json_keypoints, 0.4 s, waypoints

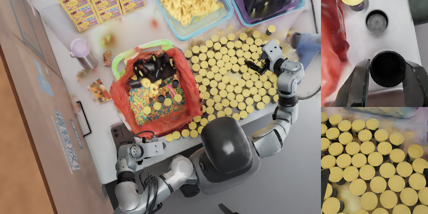R 303 -270 170, 71 34 -62, 38 -92 -8, 82. L 107 210 81, -9 -42 -90, -98 20 0, 26. Camera 84 178 1325, 13 -5 -99, -34 -94 0
{"right": {"points": [218.9, -310.9, 244.6, 284.1, -222.6, 174.3, 322.9, -316.4, 166.3]}, "left": {"points": [117.2, 260.2, 189.9, 84.3, 214.5, 81.5, 129.3, 205.1, 81.5]}}

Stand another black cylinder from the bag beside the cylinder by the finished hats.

{"right": {"points": [218.9, -310.9, 244.8, 284.2, -222.7, 174.5, 322.9, -316.5, 166.4]}, "left": {"points": [103.7, 255.2, 161.4, 79.9, 205.8, 52.8, 120.2, 204.0, 52.3]}}
